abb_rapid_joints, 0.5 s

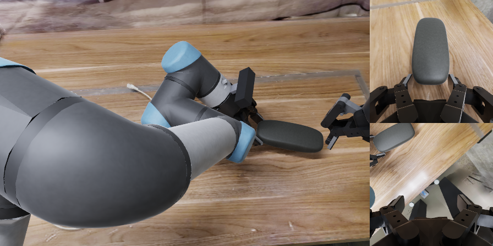R joints -204 -117 116 -90 -91 18, 330 -253 312, 0 -2 -100, -67 -74 2, 85. L joints -216 -48 94 -152 -131 65, 556 -185 60, -21 -66 -72, -96 29 1, 56. Camera 92 37 783, 57 -5 -82, -9 -100 0
T_ROB_R: MoveAbsJ [-204.0,-116.5,116.0,-89.8,-91.0,18.4], vmax, fine, tool0;
T_ROB_R: g_MoveTo 84.9;
T_ROB_L: MoveAbsJ [-216.0,-48.2,94.1,-152.5,-131.1,64.9], vmax, fine, tool0;
T_ROB_L: g_MoveTo 56.2;

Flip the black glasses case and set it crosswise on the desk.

T_ROB_L: MoveAbsJ [-217.7,-52.5,100.5,-166.8,-124.6,46.0], vmax, fine, tool0;
T_ROB_L: g_MoveTo 16.2;
